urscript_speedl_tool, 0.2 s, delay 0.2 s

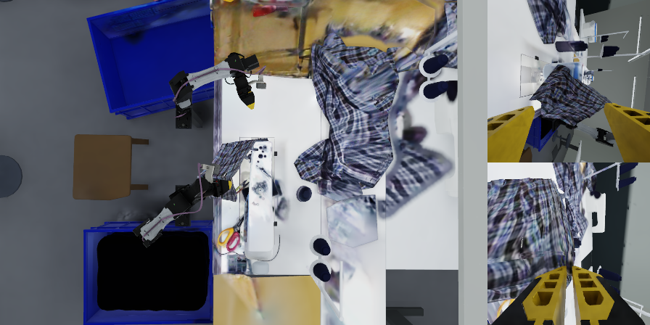R -58 1639 -58, 82 53 21, 55 -83 -5, 7. L 36 1753 292, 38 36 -85, 9 -93 -35, 93. Camera 2017, 0 100 2, 100 0 0

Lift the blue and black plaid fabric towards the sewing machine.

speedl(in_tool([0.000, 0.000, 0.000, 0.00, 0.00, 0.00]), a=5) # right
rq_move(255) # right
speedl(in_tool([-0.009, -0.027, 0.069, 0.00, 0.02, 0.01]), a=5) # left
rq_move(115) # left
